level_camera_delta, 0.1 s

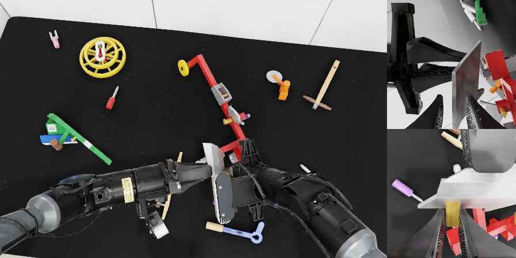R 75 690 174, -38 84 38, -14 -46 88, 12. L 16 659 169, 95 20 24, -29 87 41, 20. Camera 800, 0 93 36, 100 0 0

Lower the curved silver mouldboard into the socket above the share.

R500500500500500500488 L506501504500499499499
